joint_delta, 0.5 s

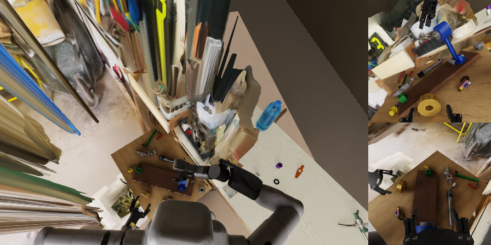R joints 45 46 -62 -125 43 51 19, 324 56 153, 19 71 -68, 98 -17 9, 70. L joints 0 69 99 -102 8 -23 75, 186 227 -3, 91 -37 -20, -42 -75 -51, 69. Camera 37 12 1202, 47 2 -88, 5 -100 1

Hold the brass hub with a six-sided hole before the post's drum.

R504506487497547510465499 L553495432505492498479501
